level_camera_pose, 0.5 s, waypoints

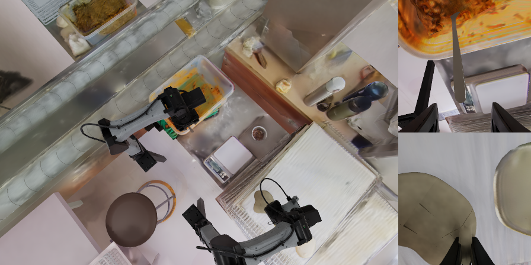R 321 887 -184, 1 100 1, 54 0 -84, 9. L -42 809 192, 18 97 -15, 86 -9 50, 45. Camera 1027, 0 98 19, 100 0 0
R580722204501600501554500416009 L489702298518597485586491550045

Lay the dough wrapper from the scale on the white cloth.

R581726203498600499555501417008 L489702298519597485586491550046
